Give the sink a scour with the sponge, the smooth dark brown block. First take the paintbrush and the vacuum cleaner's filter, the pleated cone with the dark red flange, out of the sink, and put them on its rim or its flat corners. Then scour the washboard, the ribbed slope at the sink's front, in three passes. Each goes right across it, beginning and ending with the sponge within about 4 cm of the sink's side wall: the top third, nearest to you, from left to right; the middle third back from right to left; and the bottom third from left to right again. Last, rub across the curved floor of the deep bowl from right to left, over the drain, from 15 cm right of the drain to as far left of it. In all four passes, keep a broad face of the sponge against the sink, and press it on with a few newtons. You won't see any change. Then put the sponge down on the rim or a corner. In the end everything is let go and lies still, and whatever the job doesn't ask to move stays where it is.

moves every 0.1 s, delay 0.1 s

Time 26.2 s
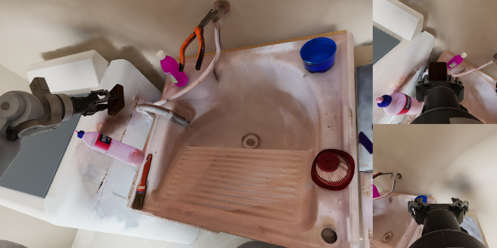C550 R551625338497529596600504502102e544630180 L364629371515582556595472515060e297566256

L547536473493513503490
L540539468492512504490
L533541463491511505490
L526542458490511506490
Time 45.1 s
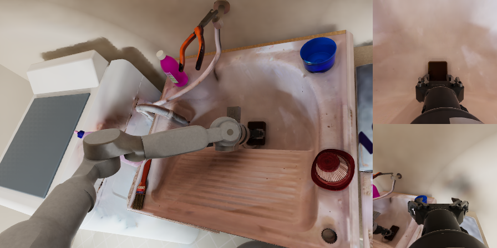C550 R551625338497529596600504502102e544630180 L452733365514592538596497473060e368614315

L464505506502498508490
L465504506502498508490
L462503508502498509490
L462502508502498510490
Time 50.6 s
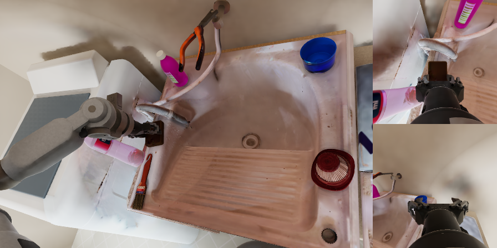C550 R551625338497529596600504502102e544630180 L371673357494596527600507500073e307572284

L499502498499500500511
L498502498
L498502499
hold
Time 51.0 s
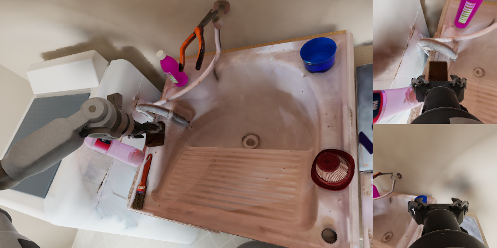C550 R551625338497529596600504502102e544630180 L371674357494596527600507500093e307572284

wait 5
L502484497
L503468494
L517458492
L528460487
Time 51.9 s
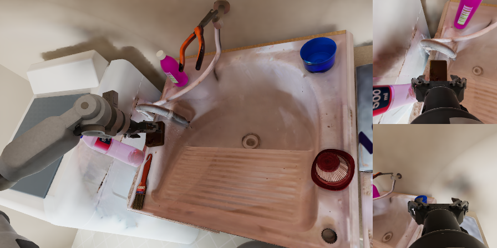C550 R551625338497529596600504502102e544630180 L371667354493596525600507500093e306572283

L529468488
L523474492
L512486496
L505493500
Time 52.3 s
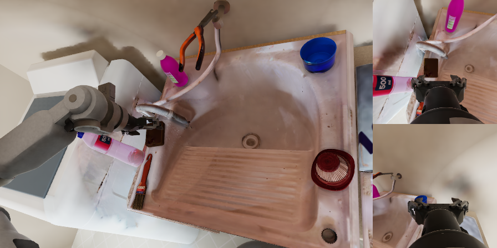C550 R551625338497529596600504502102e544630180 L380656350493596526600507499093e308570285

L500498501
L500498501
L500498501
L500498501
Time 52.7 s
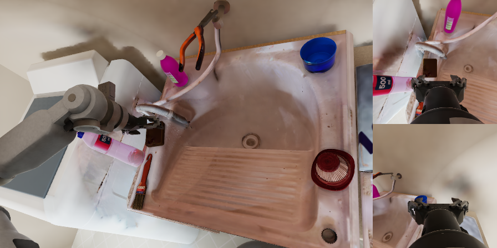C550 R551625338497529596600504502102e544630180 L381655350494596526600507499093e308570286

hold
hold
hold
hold
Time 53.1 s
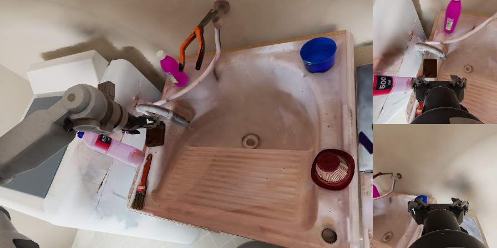C550 R551625338497529596600504502102e544630180 L381655350494596526600507499093e308570286

hold
hold
hold
hold
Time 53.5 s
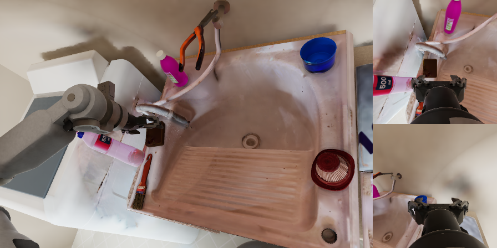C550 R551625338497529596600504502102e544630180 L381655350494596526600507499093e308570286

done
